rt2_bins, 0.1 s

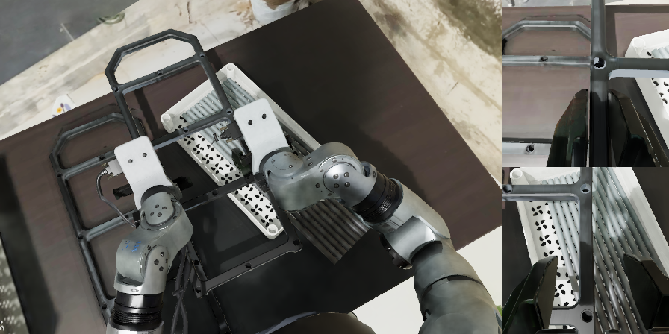R 354 -107 125, 68 -2 -73, -4 -100 -1, 49. L 413 55 95, 80 -2 -59, -3 -100 0, 14. Camera 126 14 729, 31 -16 -94, -46 -89 0

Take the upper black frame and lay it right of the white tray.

0 128 128 128 128 128 128 105 128 127 128 128 128 128 255
